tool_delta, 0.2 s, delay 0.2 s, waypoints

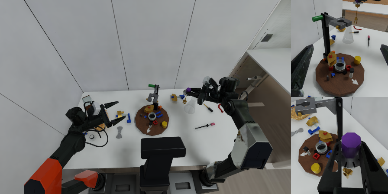R 221 518 440, -82 26 50, 52 0 85, 22. L -138 518 328, 88 3 48, 48 -1 -88, 91. Camera 831, -2 79 62, 100 2 0

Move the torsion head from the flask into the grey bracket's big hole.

R517461516509500498478 L500499500500500500501
